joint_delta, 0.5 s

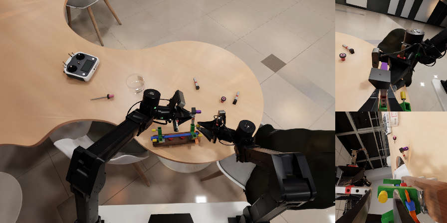R joints 2 103 38 52 -63 88, 377 -140 123, 41 90 -12, -24 -2 -97, 30. L joints -32 117 89 4 56 8, 396 -97 190, 0 -97 -25, -96 -7 25, 10. Camera 48 6 877, 48 -1 -88, -3 -100 -1

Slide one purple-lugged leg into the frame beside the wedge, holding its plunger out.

R500503500504505503497 L500500500500500500490
